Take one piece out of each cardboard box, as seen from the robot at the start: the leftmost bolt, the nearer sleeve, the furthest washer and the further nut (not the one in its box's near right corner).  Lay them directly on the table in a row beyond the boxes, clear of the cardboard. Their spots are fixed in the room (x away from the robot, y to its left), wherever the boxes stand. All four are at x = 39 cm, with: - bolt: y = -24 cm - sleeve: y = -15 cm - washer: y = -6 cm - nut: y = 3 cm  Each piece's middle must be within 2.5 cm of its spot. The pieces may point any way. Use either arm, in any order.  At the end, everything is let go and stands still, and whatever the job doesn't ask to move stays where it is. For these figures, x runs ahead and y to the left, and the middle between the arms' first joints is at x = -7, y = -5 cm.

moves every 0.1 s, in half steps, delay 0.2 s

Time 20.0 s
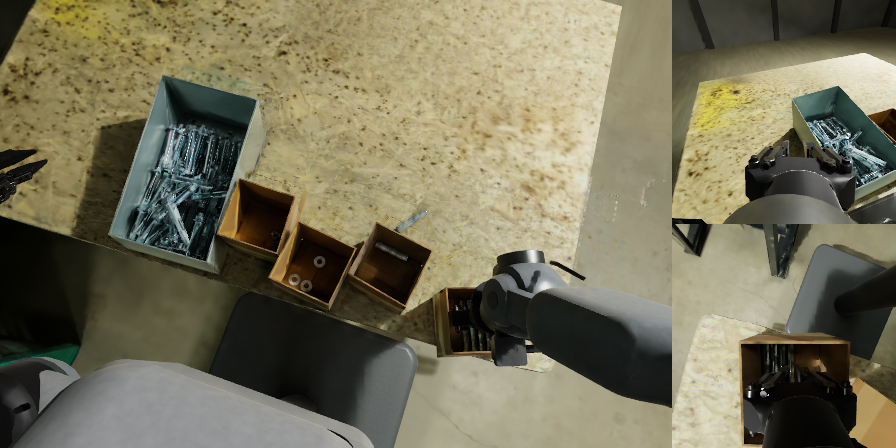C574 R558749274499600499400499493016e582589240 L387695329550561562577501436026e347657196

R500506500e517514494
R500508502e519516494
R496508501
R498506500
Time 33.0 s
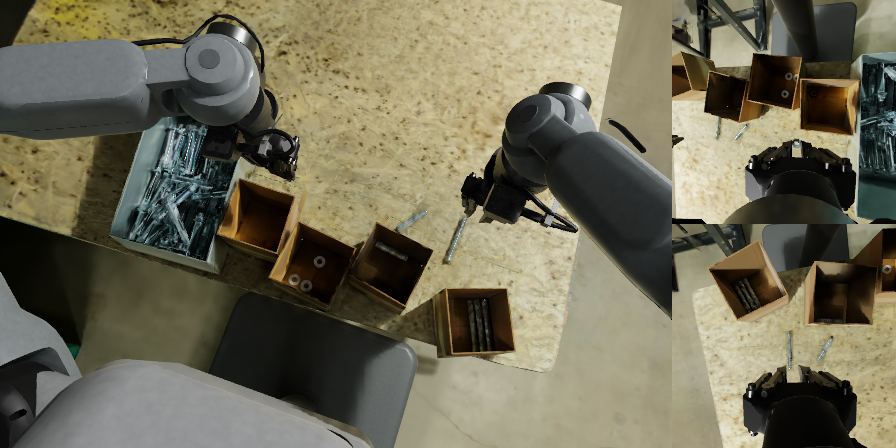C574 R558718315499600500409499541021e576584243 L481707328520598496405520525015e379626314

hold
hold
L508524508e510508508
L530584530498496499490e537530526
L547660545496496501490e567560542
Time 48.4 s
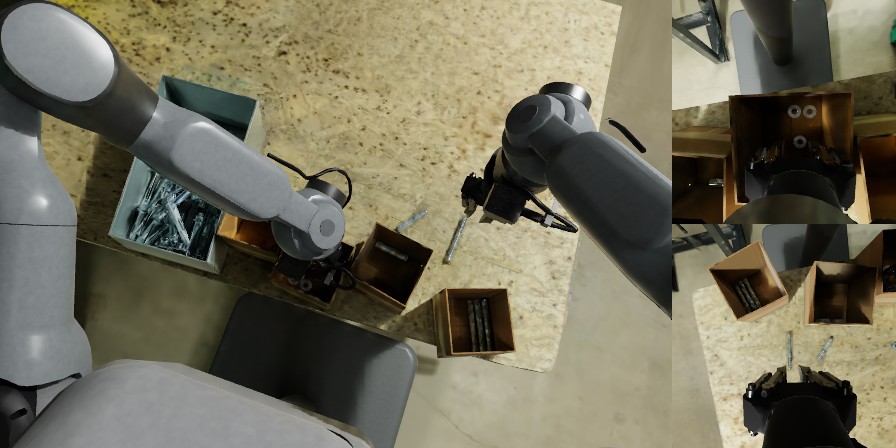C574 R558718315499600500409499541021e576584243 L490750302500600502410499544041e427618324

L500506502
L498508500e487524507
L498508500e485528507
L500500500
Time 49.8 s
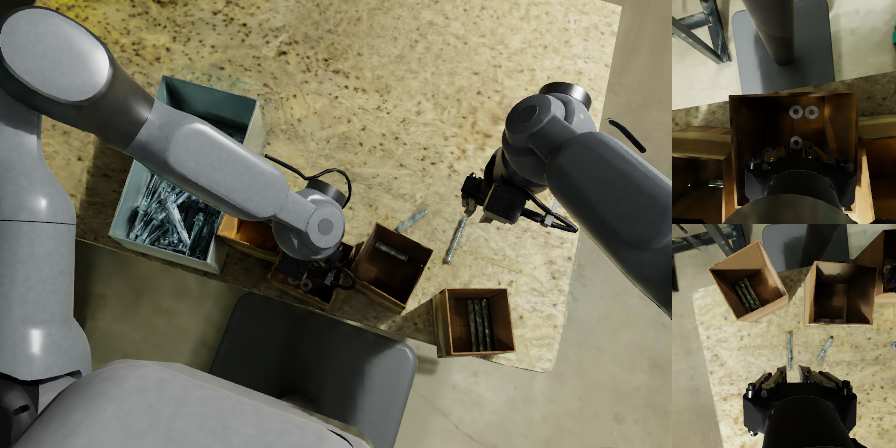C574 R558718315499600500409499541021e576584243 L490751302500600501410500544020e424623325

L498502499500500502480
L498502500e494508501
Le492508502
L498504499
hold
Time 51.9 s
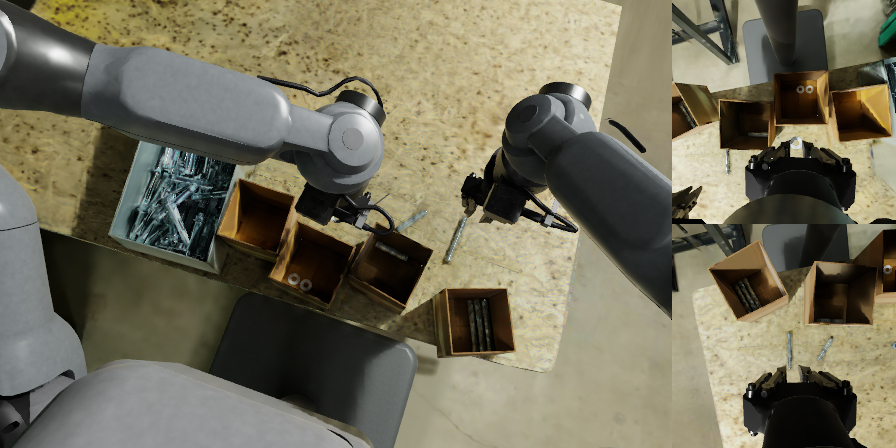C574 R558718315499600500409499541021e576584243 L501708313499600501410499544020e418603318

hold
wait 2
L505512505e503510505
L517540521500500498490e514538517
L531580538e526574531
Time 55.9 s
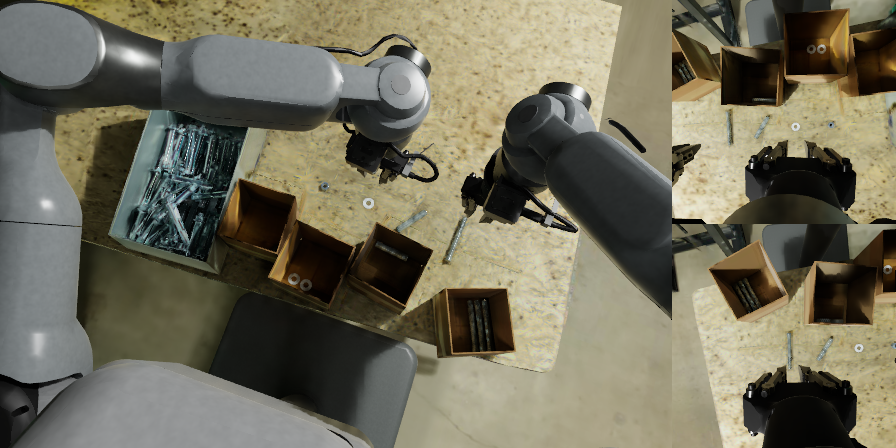C574 R558718315499600500409499541021e576584243 L514717330500600501410500543028e427622325

hold
hold
hold
hold
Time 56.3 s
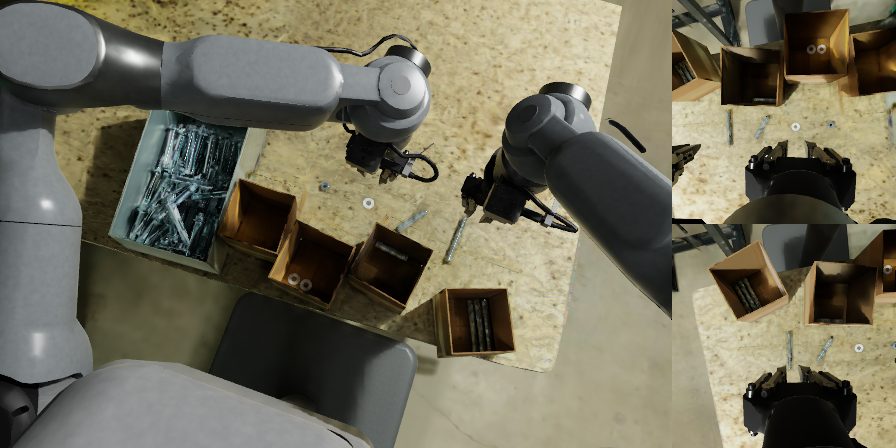C574 R558718315499600500409499541021e576584243 L514717330500600501410499543028e427622325

done
